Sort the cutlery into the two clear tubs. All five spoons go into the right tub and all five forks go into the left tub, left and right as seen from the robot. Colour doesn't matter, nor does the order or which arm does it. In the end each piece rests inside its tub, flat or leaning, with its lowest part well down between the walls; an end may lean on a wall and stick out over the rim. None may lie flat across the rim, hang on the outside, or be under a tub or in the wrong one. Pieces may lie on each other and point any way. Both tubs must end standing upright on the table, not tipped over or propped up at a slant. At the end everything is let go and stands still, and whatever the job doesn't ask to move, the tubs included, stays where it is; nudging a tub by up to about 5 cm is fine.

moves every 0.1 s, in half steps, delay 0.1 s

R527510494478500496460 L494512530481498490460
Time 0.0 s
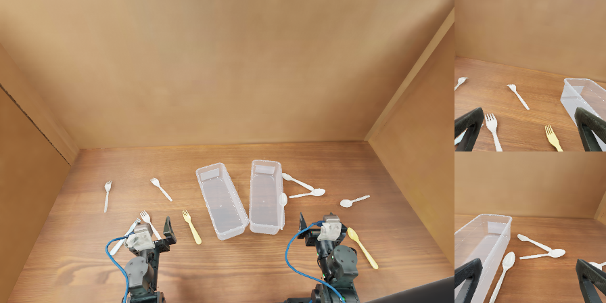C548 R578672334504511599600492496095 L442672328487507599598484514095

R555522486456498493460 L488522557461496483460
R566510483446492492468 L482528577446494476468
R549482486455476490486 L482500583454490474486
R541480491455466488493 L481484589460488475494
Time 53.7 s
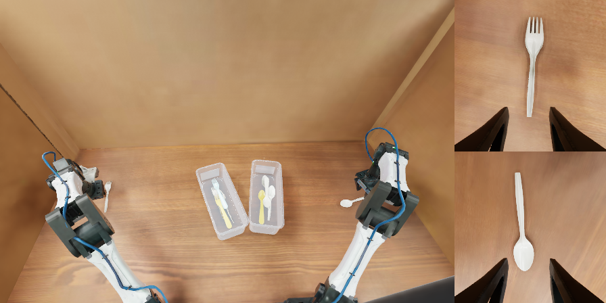C548 R645699368511599499530496405041 L369702367493595532596498527042

R503496516506498502500 L481476511510506505500
R501496514 L479476510508504505500
R501496514 L479476510508504505500
R499500510 L484482505506502504500
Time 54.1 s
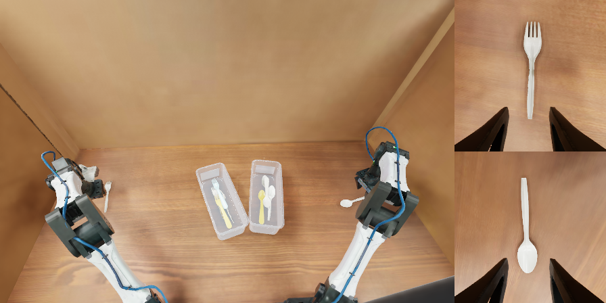C548 R646698370511599501530498405041 L368701368493594534597498525042

R498502504 L490494497
L496498498
hold
hold
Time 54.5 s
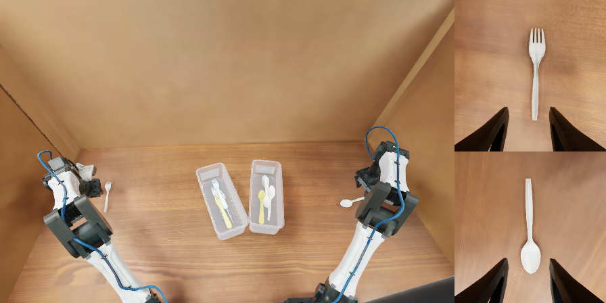C548 R645698371510599502531499405041 L367700369492593535597499525042

hold
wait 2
R502534500 L509530513500502500500
R502570500500498498500 L520562524500504500500
R498590494498496502500 L526584524496506498500
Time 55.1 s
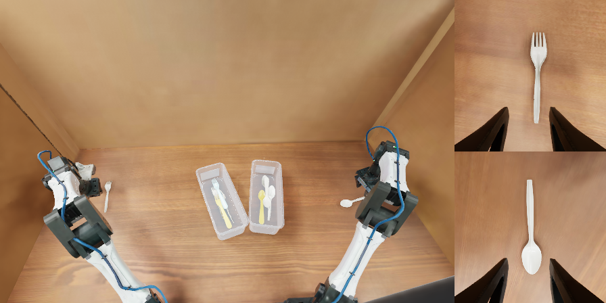C548 R646700372511599504531500405041 L365699370489592538597501525042

R489590483492494505500 L539604513491506491500
R493570487494496504500 L535594513491504491500
R495562490494498502500 L527576510492502493500
R495554488 L521558508492500493500
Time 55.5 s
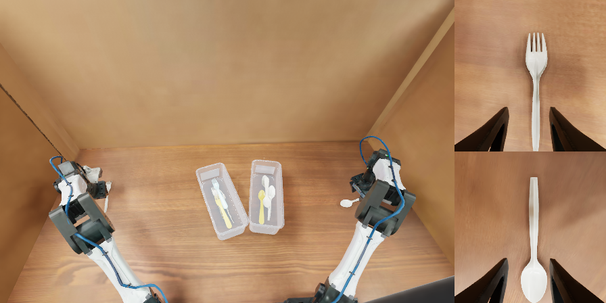C548 R646711373511599504533500405041 L366711374490592538597501522042

R495550488 L519550508494500494500
R495542486 L519542508494500496500
R495538486 L517532511
R495534486 L515524513
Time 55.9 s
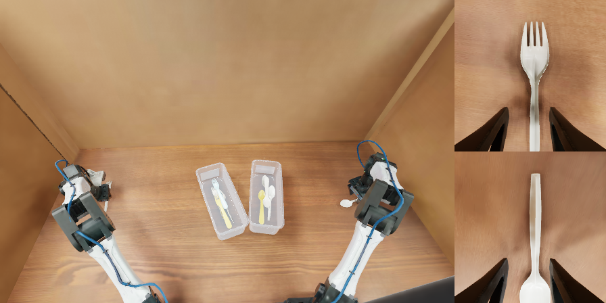C548 R646717373511599504533500405041 L367718374492593536598499522042

R495532486 L513522513
R495526486 L511516511
R495522486 L511510511
R495520486 L511510509
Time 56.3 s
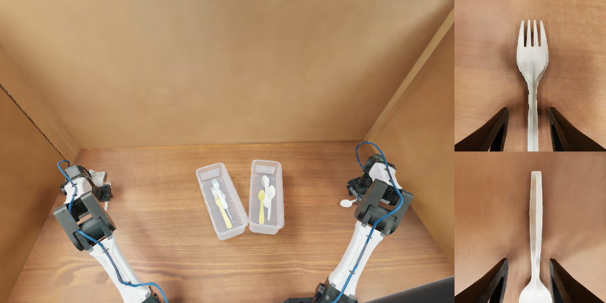C548 R646718373511599504533500406041 L367719375493593536598499522042

R495518486 L511510509
R495518486 L513510509
R497514490 L513510507
R499512490 L512510505
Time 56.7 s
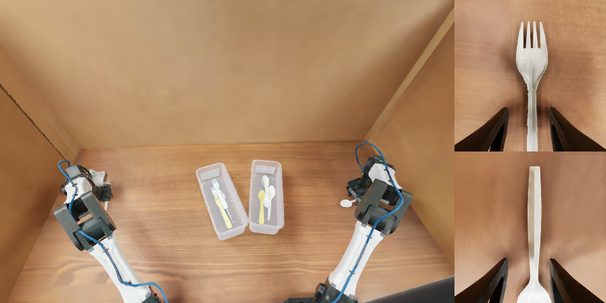C548 R646719372511599503533499406041 L368719376492593537598499522042

R499510490 L508510501
R499510490 L504510498
R499510490 L504510496
R499510490 L504510496
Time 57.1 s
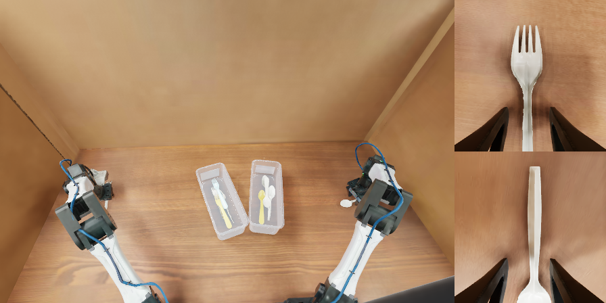C548 R646719372511599503533499406041 L368719376492593537597500522042

R499510490 L504510496
R499510490498500502460 L504510496498500498460
R499510490498500502460 L504510496498500498460
R499510488496500502483 L504510496498500498483
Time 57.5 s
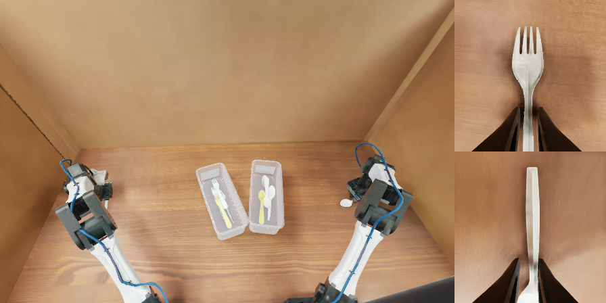C548 R646719373510599504533500406012 L368719377492593537597500523013

R499512486496500502494 L502510494498500498494
R499512486496500502494 L502510494498500498494
R499510486496500502494 L504510494498500498494
R489472485 L512474479
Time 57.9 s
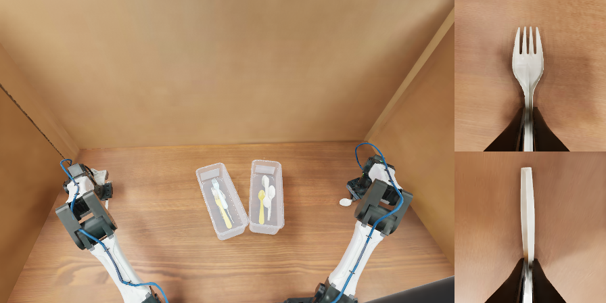C548 R646719373510599504534500406007 L368719377492593537597500523008

R481434485 L519438463
R459382487 L543390443
R446332502506502494494 L555342436
R466342525517502487494 L531348464509500509494
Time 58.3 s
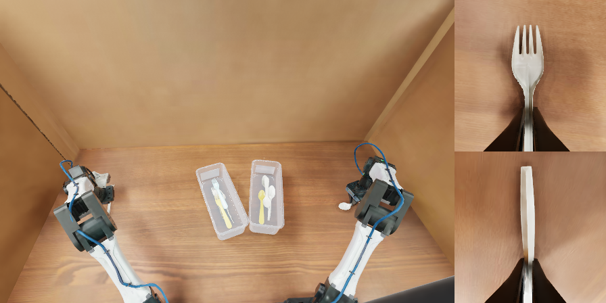C548 R641716366504600494534493406007 L374717369497595531597495523008

R489374543523502484494 L502372496517500513494
R503418534519504487494 L496422504511500511494
R505448518511504491494 L500452500508500507494
R505450518511504491494 L498454500506500506494
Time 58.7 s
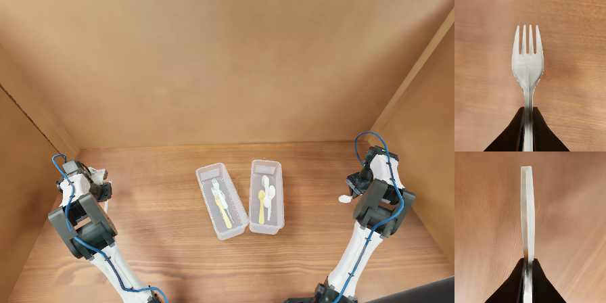C548 R638704368507600497534495406007 L377705367495594533597497522008

R505450518513502491494 L498454500506500506494
R503454516511502493494 L498452502508500507494
R501462514510500495494 L496456504508500507494
R501472510506500496494 L498470502506500504493
